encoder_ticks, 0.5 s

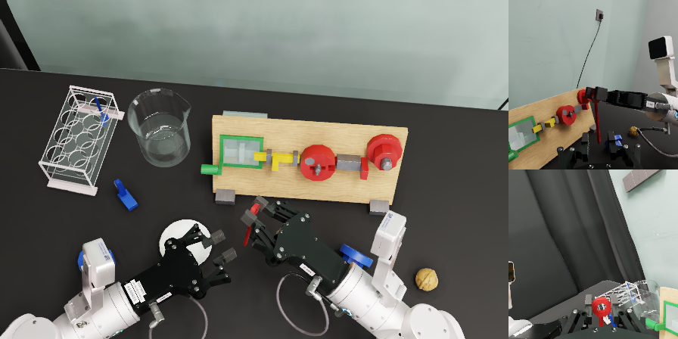R joints 18 20 -27 -79 49 -2 42, 509 8 226, 47 84 25, 86 -39 -33, 22. L joints -7 34 29 -96 -39 -5 -26, 470 54 182, 62 -78 5, -78 -61 15, 25. Camera 192 -28 1007, 44 6 -90, 13 -99 0
2256,2280,1738,1146,2605,2029,2526,22,1974,2435,2379,952,1602,1989,1747,25

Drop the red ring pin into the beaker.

2256,2279,1738,1144,2606,2030,2525,11,1950,2403,2394,967,1610,2011,1765,23
